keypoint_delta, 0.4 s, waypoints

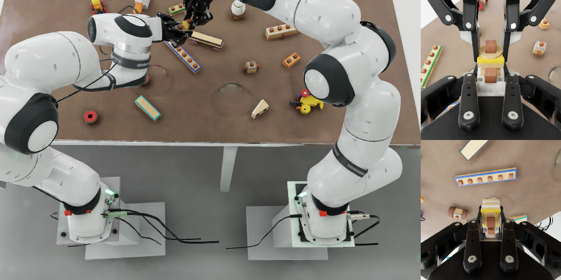R -69 961 788, -38 91 -18, 51 5 -86, 31. L -83 990 781, 69 57 44, 52 4 -85, 34. Camera 1153, 0 93 36, 100 0 0

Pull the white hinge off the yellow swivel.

R501495500516502475485499528 L499505498481500529516503471
